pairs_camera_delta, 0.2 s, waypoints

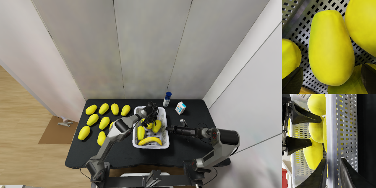R 205 268 924, -79 5 62, 53 56 63, 14. L 65 239 983, -3 64 76, 75 -49 44, 77. Camera 977, 3 -64 -76

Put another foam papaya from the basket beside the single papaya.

R: position x=+1 y=+1 z=+1 rotation rx=-0.6 ry=+0.5 rz=+0.1 grip=-9 | L: position x=-2 y=+18 z=+24 rotation rx=-0.4 ry=-1.1 rz=+0.9 grip=+1
